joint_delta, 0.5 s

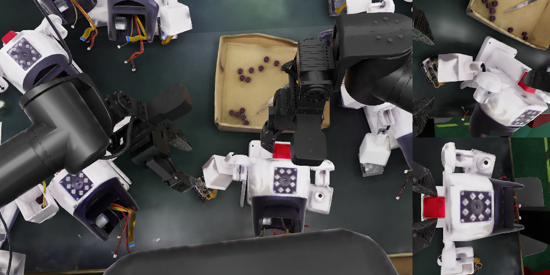R joints -49 -43 76 -92 22 -36 82, 274 -149 150, -34 4 -94, 12 99 0, 35. L joints -32 41 -64 -107 28 55 -45, 251 31 116, -29 -56 -77, -89 -14 43, 76. Camera 159 13 979, 18 -1 -98, -6 -100 0

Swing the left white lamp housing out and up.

R500500500500500500500487 L503471502539501491500502
